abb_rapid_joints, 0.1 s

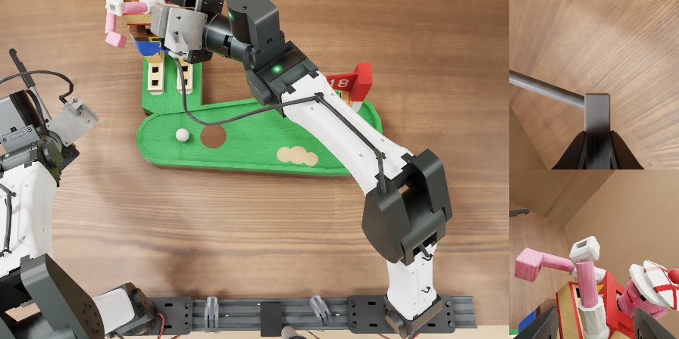R joints 36 120 104 6 -26 -47, 466 172 320, 47 87 -14, 69 -26 67, 48. L joints 24 84 53 -24 -8 72, 331 425 122, 47 35 -81, -55 -60 -58, 15. Camera 32 22 907, 28 1 -96, -1 -100 -1
T_ROB_R: MoveAbsJ [35.6,119.8,104.3,6.1,-26.3,-47.3], vmax, fine, tool0;
T_ROB_R: g_MoveTo 47.7;
T_ROB_L: MoveAbsJ [23.9,84.0,53.2,-23.9,-7.8,71.7], vmax, fine, tool0;
T_ROB_L: g_MoveTo 15.2;

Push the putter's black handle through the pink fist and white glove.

T_ROB_R: MoveAbsJ [36.6,125.9,111.6,3.3,-28.6,-54.0], vmax, fine, tool0;
T_ROB_R: g_MoveTo 46.6;
T_ROB_L: MoveAbsJ [18.1,72.3,41.7,-21.0,-18.9,78.4], vmax, fine, tool0;
T_ROB_L: g_MoveTo 0.0;
